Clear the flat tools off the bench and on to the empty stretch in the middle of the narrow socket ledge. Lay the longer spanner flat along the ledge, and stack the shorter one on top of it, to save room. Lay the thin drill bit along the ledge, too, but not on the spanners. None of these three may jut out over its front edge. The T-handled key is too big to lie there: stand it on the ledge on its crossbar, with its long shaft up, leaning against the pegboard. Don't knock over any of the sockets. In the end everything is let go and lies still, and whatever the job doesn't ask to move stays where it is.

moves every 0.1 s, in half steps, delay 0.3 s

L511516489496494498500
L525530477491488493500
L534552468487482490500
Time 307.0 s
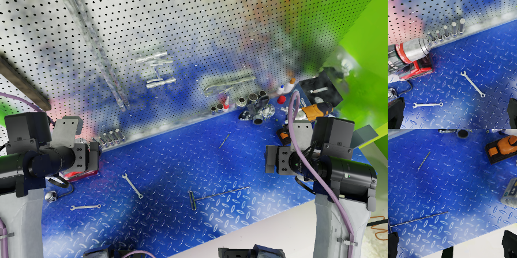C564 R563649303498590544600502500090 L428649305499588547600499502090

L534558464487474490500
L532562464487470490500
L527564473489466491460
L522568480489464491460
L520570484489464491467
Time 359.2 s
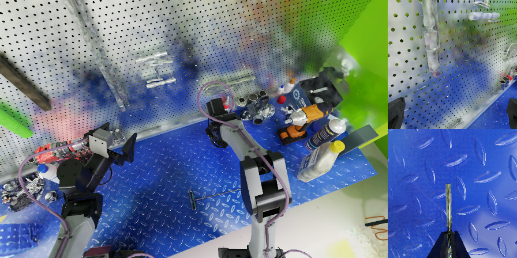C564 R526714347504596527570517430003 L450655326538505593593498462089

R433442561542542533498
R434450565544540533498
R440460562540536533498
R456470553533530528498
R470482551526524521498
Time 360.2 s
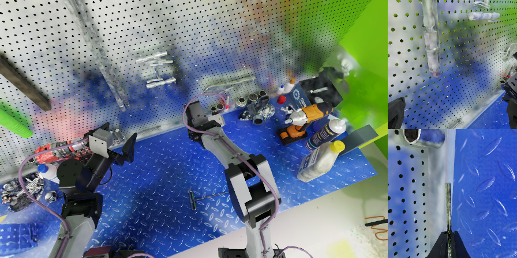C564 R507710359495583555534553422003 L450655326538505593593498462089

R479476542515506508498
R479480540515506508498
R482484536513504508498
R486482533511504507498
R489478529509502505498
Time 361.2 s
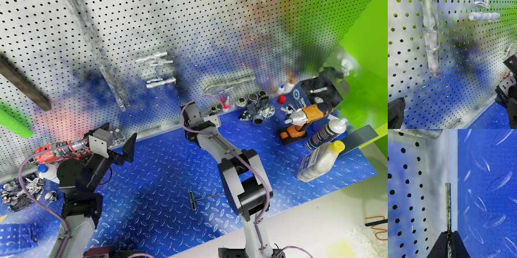C564 R504713363495581558529557423003 L450655326538505593593498462089

R491478523508500503498
R491478523508500503498
R491478521508500503498
R491480521508500503498
R491480521508500503498
R491480521508500503498
R491480521508500503498
R491480521508500503498
R494482519506500503498
R496488514
R499496506
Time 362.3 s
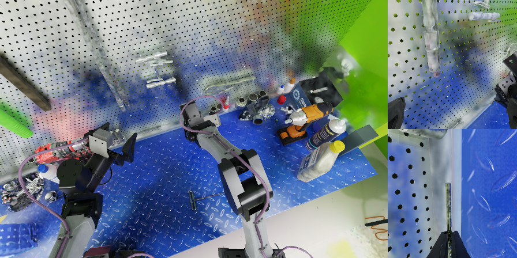C564 R503712364494580559528558424003 L450655326538505593593498462089

hold
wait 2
R499506506
R499512512
R496516516502498500498
R496514518
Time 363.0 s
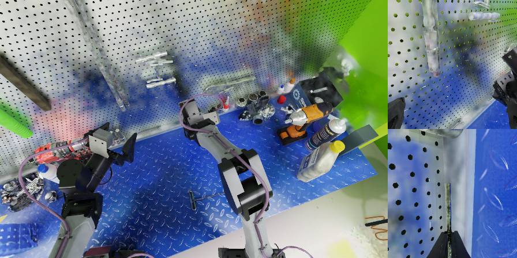C564 R502710366494579561528560425003 L450655326538505593593498462089

R496506514
R496502516
R496502516
R496502514502496500498
R497508512
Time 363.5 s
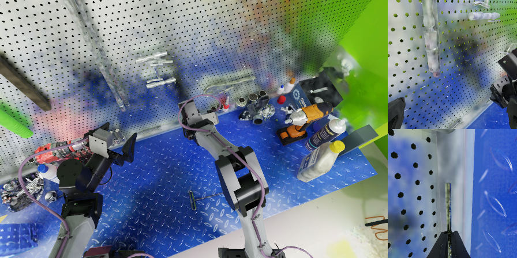C564 R502714367494580560528559424003 L450655326538505593593498462089

R497510512
R495510511
R497504508
R497500506
R498496504
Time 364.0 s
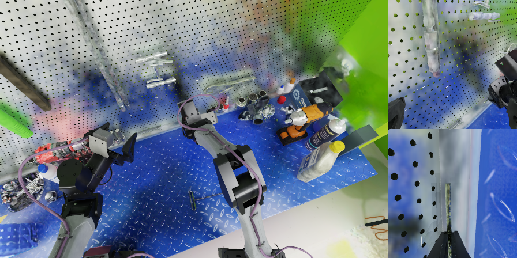C564 R501716369494579561529560425003 L450655326538505593593498462089

R498496504
R498496504
R500496504
R498496504
R500496504
R498496504
R498496504
R498496504
R498496504
R500496504
R498496504
hold
R498498502
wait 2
R498498502500496502514
R498500502500496502509
R500500502500496502506
hold
